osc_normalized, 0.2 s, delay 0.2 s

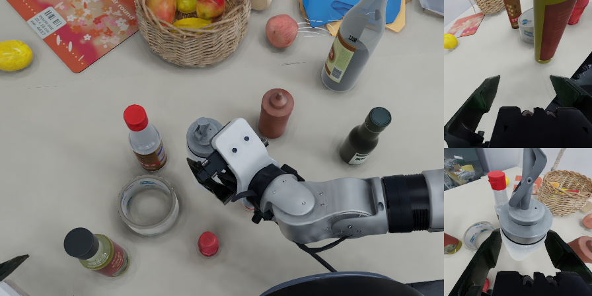R 321 51 121, 71 55 -43, 61 -79 0, 60. L 178 292 54, 65 -48 -59, -70 -68 -22, 82. Camera 99 58 668, 37 -4 -93, -12 -99 0

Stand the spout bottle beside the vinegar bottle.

[-0.007, -0.004, 0.093, -0.010, 0.012, 0.004, -0.20, 0.000, 0.000, 0.000, 0.000, 0.000, 0.000, -1.00]
